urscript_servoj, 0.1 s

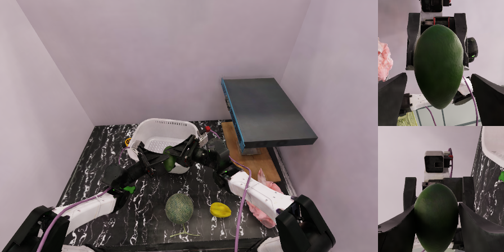R joints 32 85 53 29 -28 78, 322 22 294, 51 86 -5, 13 -13 -98, 52. L joints -25 84 33 64 36 -96, 291 30 286, 47 -86 19, -14 14 98, 84. Camera -68 -53 856, 69 0 -73, -3 -100 -3
servoj([0.5571, 1.4780, 0.9295, 0.5030, -0.4863, 1.3651]) # right
rq_move(101) # right
servoj([-0.4440, 1.4588, 0.5813, 1.1248, 0.6254, -1.6669]) # left
rq_move(6) # left

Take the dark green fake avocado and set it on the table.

rq_move(220) # right
servoj([-0.4471, 1.4579, 0.5815, 1.1251, 0.6108, -1.6626]) # left
rq_move(15) # left
